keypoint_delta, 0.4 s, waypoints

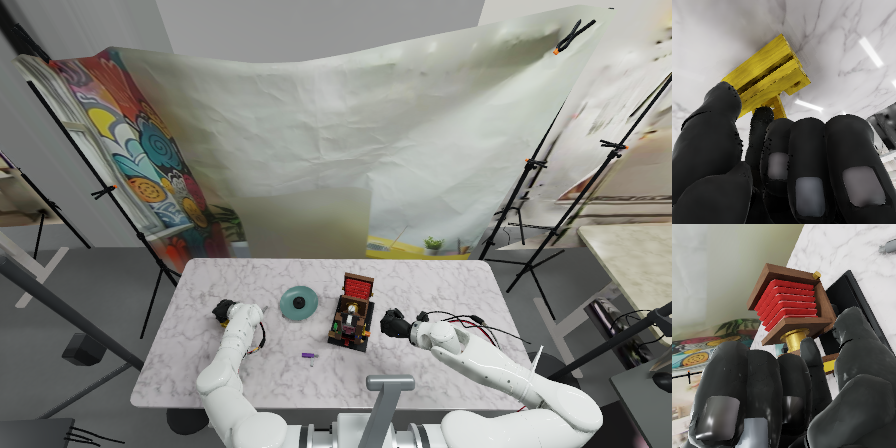R 213 1050 512, 12 86 50, 97 0 -24, 27, tips 18 -136 208, 30 -156 194, 12 -122 113, 25 -126 115, 25 -115 98. L -470 1277 641, 7 97 25, -96 0 27, 25, tips -13 151 189, -2 173 194, -9 130 109, -4 127 98, 8 126 85. Camera 1320, 0 73 69, 100 -1 0

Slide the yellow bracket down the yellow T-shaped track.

R499498501497498502505498499t500500500i500500500r500500500l500500500 L500512499505501499496501501t500500500i500500500
